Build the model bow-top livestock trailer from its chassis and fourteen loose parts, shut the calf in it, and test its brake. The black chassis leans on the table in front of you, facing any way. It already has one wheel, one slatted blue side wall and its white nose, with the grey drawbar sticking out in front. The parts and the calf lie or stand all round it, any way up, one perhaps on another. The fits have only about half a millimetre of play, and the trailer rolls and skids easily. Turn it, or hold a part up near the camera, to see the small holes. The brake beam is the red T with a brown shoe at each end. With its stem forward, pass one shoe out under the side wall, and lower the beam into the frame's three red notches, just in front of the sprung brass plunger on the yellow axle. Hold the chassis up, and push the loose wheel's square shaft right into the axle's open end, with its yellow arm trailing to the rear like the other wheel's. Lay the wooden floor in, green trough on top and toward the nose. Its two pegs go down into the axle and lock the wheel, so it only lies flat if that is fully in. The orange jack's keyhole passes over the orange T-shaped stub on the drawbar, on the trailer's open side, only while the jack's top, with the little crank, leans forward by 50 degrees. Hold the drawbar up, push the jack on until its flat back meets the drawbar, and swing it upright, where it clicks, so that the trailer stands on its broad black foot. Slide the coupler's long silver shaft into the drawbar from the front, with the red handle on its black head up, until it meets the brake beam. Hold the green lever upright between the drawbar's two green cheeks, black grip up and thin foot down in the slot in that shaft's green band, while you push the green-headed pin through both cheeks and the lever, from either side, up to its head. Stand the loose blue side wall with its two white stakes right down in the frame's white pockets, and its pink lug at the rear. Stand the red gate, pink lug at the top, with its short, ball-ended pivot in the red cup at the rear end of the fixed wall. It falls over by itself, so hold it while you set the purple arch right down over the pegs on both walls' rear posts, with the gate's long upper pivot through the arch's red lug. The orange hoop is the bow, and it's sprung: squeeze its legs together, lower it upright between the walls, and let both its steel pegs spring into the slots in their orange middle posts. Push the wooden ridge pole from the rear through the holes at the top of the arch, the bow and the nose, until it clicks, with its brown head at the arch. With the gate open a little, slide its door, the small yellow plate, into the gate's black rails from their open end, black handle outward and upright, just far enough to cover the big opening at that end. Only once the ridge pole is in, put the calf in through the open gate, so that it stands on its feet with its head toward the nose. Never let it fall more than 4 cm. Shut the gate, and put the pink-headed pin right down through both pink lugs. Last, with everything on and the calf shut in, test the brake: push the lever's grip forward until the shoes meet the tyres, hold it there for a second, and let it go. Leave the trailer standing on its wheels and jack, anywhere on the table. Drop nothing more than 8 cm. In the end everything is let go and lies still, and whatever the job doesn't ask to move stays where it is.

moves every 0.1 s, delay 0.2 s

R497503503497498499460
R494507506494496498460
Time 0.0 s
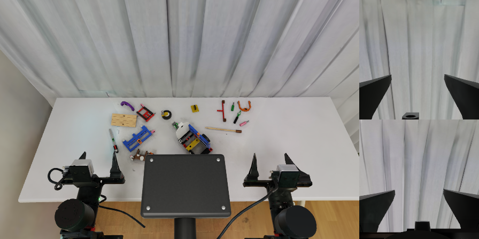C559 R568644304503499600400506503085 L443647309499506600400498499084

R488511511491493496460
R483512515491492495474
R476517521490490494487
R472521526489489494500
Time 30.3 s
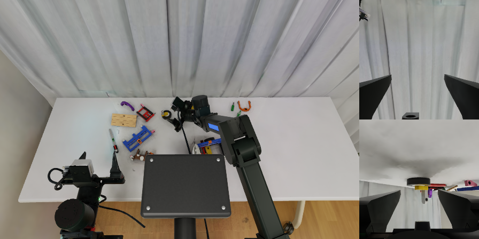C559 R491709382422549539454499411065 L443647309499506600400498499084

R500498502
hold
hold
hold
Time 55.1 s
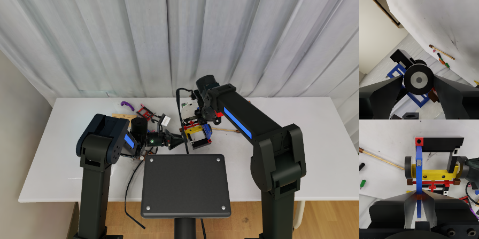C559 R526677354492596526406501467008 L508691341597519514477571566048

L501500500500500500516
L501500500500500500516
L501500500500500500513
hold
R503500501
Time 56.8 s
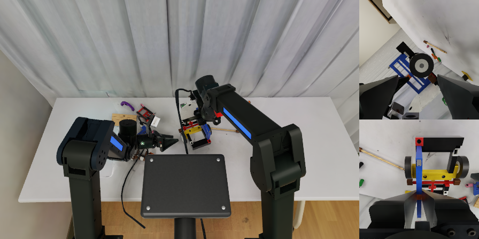C559 R525677354491596526407501464008 L497686338593526527463571560062

R496505492499478500492 L436471492497473513500
R495506489498474500492 L436474489496475513500
R494508486498471500492 L435478487495475513500
R494508485498471500492 L435481486495475514500
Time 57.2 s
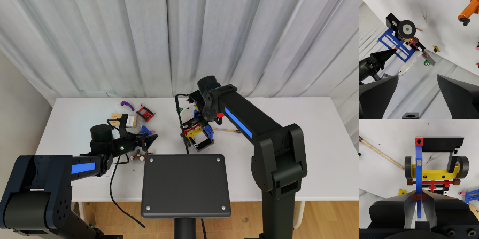C559 R525678353487596524417503445008 L475673336572540557433563540062

R494509483497470500492 L438486487494475514500
R493509482497470500492 L443489487494476513500
R492511479497470500492 L455493489494479512500
R492512477496470500492 L465495492495482510500
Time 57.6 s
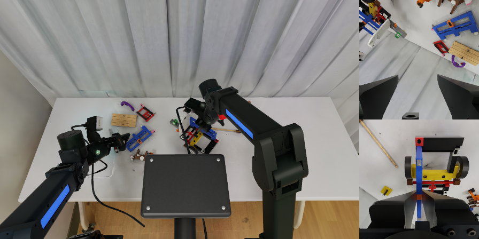C559 R524681350482597518441504419008 L450665331541554573415552510062

R492511477496470500492 L476498495496486508500
R491511477496469501492 L482499497497488506500
R491512475496469501492 L489499498499491504500
R492512474495470500492 L493498499500494503500
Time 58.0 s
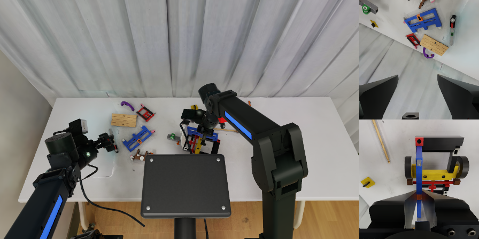C559 R523684345481597511474506404008 L438665329518563576410541487062

R492512475495470500492 L496498500500497502500
R493511476495470500492 L499496501
R495511476495470500492 L500496501
R496511476494471499492 L501496501
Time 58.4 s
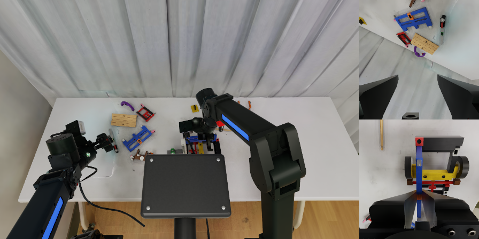C559 R521687341480598505511507401008 L435666328510565575409537480062

R496509478494475499492 L501496501
R497508480494479499492 L500496501
R499508483494485500492 L500496501
R500510485494490500492 L500497501
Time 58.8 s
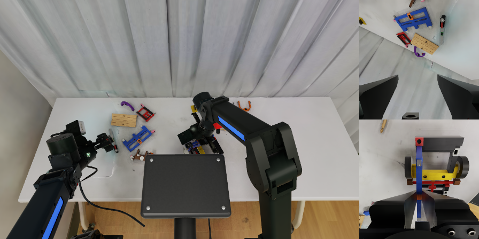C559 R519689337482598499542507410008 L435666328510565575409537480062

R500512486494495500492
R500513487494498500492
R500510486494499500492
R500507485493499500492
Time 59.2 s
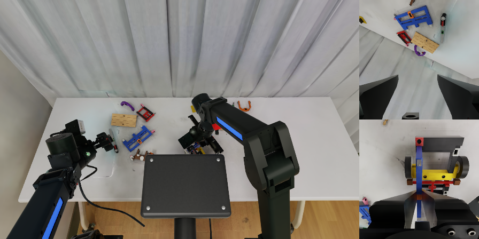C559 R519691337482598498552507415008 L435665328510565576409537480062

R500505485493499500492
R500505485493500500492
R500504485494500500492
R500504486494500500492
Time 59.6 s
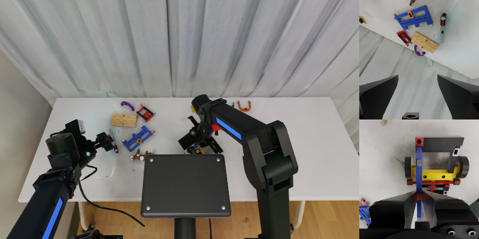C559 R519693337482598497553507415008 L435665328510565576409537480062

R500503487494500500492
R500502492496500500492
R500501496
hold
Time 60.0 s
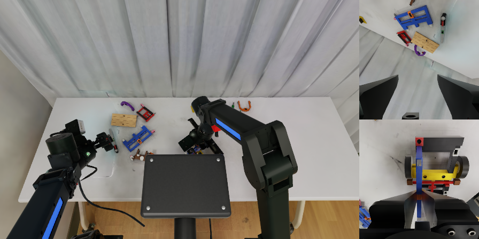C559 R519693334483598493553503415008 L435665328510565576409537480062

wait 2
R500502499
R500505499
R500507500
R500508500
R500505501
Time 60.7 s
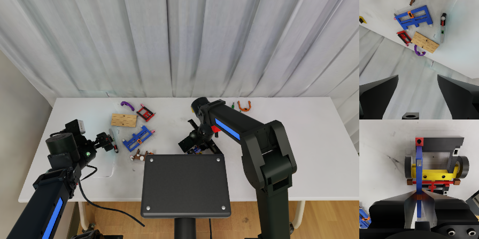C559 R519694333483598492553502415008 L435665328510565576409537480062

R500502501
hold
hold
R500501501501500500514 L501504504498501502460
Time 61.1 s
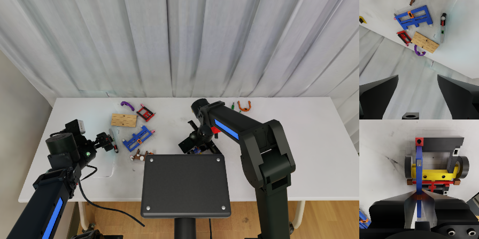C559 R519696333483598492553502415008 L435665328510565576409537480062

R500501501501500500512 L501508508496503504460
R500500501500500500509 L500515513495504506474
R503503501 L500518516494505507493
R504497501 L500524524494506508500
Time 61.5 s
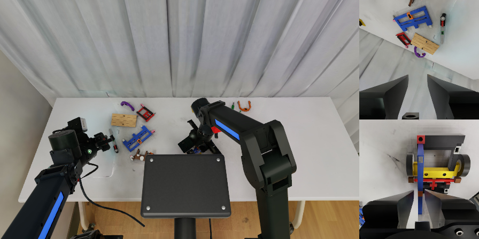C559 R518695333481598492553503415019 L435667330510567573408534481026

R505491501 L500527530494507509500
R506482501 L501536538493509510500
R508477501501501499500 L501540543492510511500
R515475500506509501500 L501543544491510511500
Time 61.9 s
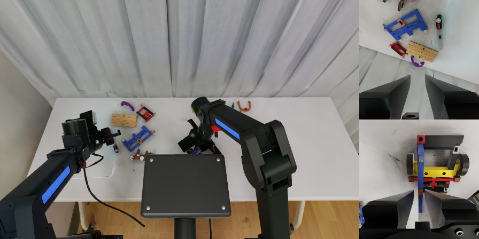C559 R518693333482598492553503415019 L436677340510575565404524486022

R521476499511516504500 L501543543491510511500
R534472500516523507500 L501538535491510510500
R543468501519527509500 L501534527491509509500
R551467501520528509500 L500527519492508507500
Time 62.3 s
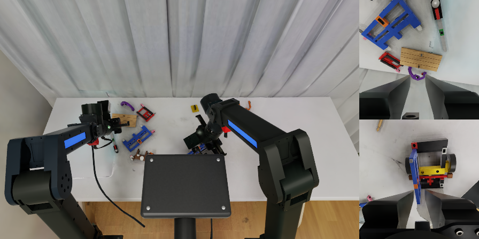C559 R525683332477597503541512410019 L436693358507583556401511497022

R554468501521527509500 L500524513492508507500
R557471499521526509500 L500519507492507506500
R559472499521526509500 L501516504493507505500
R553477500521524507500 L501512500495504503500
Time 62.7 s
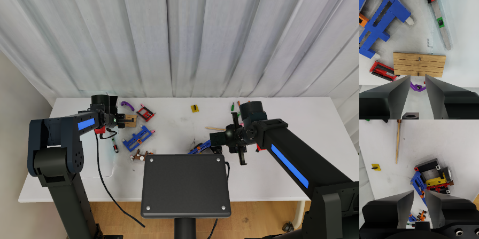C559 R546671330473590535504537407019 L436701366505588548400503506022

R547482501520522506500 L500509497497502501500
R535487502518518505500 L500507496
R527490504516515504500 L500506496
R518493505513511503500 L500506496
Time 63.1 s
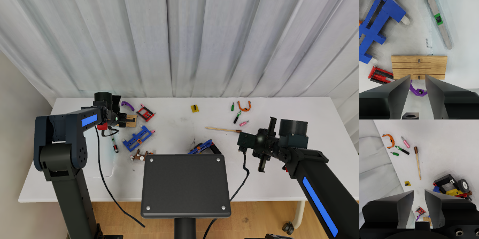C559 R566664328480576561473556422019 L436703368504589544401500511022

R514494505511509502500 L500506497
R509495505509506501500 L500505498
R507496505508505501500 L500503498
R505496504506504500500
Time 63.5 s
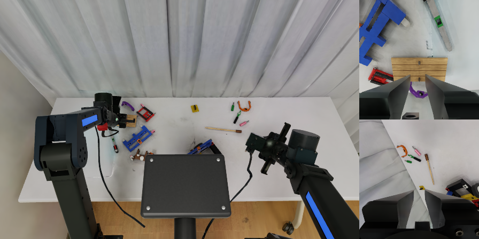C559 R572664327486567573461564434019 L436704367505590543401500511022

R504495504504502500500
R504494504503502499500
R503495504503501499500
R503495504503501499500
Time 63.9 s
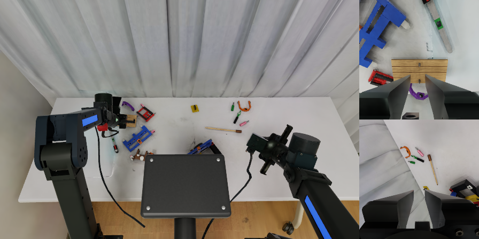C559 R573664327487564576458565437019 L436705367505590543401500511022

R502495504
R502497502
R502498501
hold
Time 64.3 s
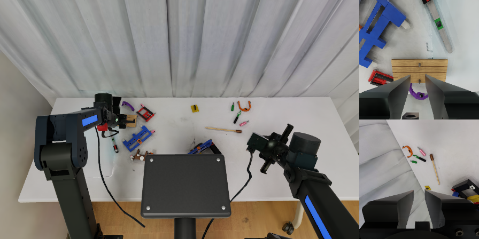C559 R573663328487563577458567439019 L436705367505590543401500511022

hold
hold
L500507502
L500513505
L500511504
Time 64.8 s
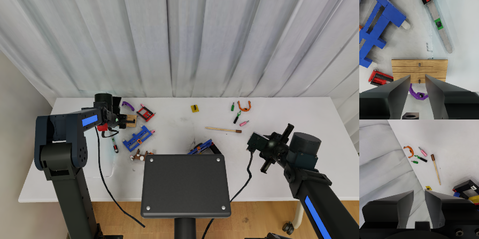C559 R574663328488562577458567439019 L436705367505590543401500511022

L501509504500499501500
L501508505
L501510505
L501507503
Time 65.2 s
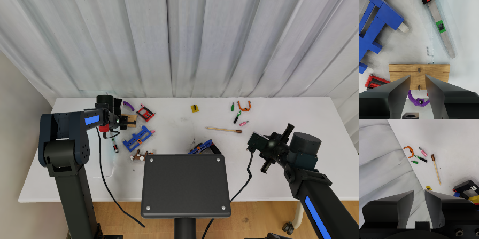C559 R574663328488562577458567439019 L436710368505590542401500511022

L500505504
L501505505
L501506504
L501506503
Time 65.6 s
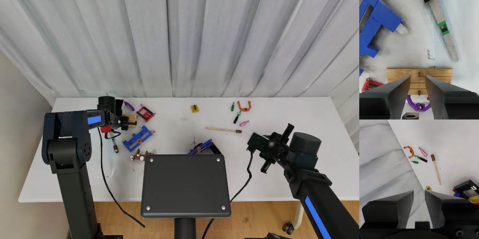C559 R574663328488562577458567439019 L436713369505590542401500511022

L501505504
L500503503500499500477
L500501502500499500477
L500500501500500500491
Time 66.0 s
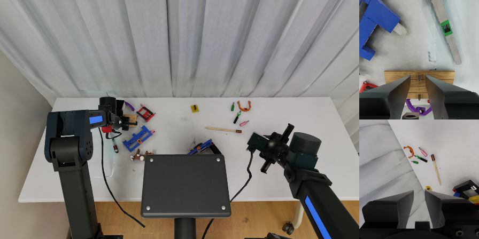C559 R574663328488562577458567439019 L436715370505591542401500511016

hold
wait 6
L500493500
L500486499
L500480499
